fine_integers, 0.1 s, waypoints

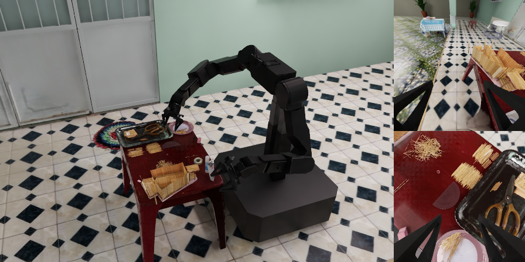R 478 -235 81, 42 33 -84, 65 -76 4, 72. L 422 334 129, 93 -2 -36, -1 -100 3, 99. Camera 910 1424 1223, -28 -78 -56, -94 34 0
47793,-23510,8072,-26851,-10144,-7976,7219,42156,33365,12931,25687,130,17606,9917

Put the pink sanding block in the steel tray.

42890,-21195,7921,-26594,-11225,-7254,7229,42157,33356,12937,25728,182,17561,9917
